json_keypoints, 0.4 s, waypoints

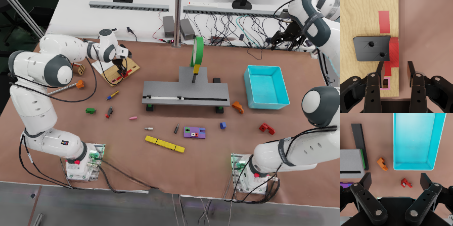R 549 -569 427, -8 -1 -100, 3 -100 0, 88. L 607 378 85, 0 -1 -100, -70 -71 1, 37. Camera -163 -22 1113, 41 2 -91, 7 -100 1
{"right": {"points": [558.8, -568.6, 546.5, 547.6, -515.6, 426.7, 550.4, -623.1, 427.1]}, "left": {"points": [607.3, 379.6, 205.3, 587.2, 357.8, 85.6, 627.3, 398.4, 85.1]}}

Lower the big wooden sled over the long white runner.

{"left": {"points": [614.6, 375.9, 204.0, 594.7, 354.9, 84.0, 634.4, 395.9, 83.9]}}
